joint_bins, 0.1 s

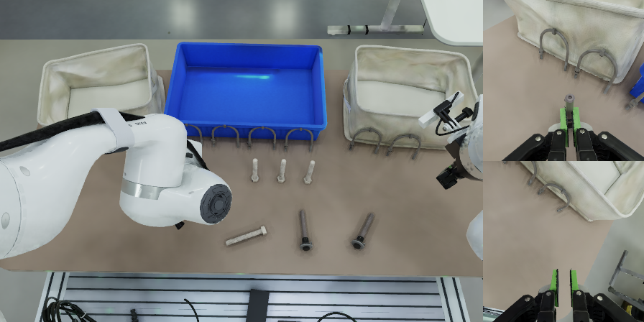R joints 29 -53 -16 -160 -40 119 3, 367 -409 190, 39 -23 -89, 47 -78 41, 16. L joints -48 -5 6 -146 66 120 -134, 434 248 64, 57 57 -60, 71 -71 0, 8. Camera -1 0 853, 49 3 -87, 2 -100 -2

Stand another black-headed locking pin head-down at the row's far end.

128 128 128 128 128 128 128 50 128 129 128 128 127 130 128 1
